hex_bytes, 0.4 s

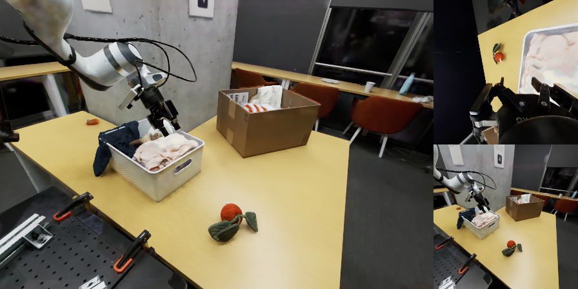R -142 364 653, 54 77 -34, -63 64 44, 76. Camera 624, 4 53 85, 100 -7 0

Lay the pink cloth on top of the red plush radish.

7B9A4763498877377E244
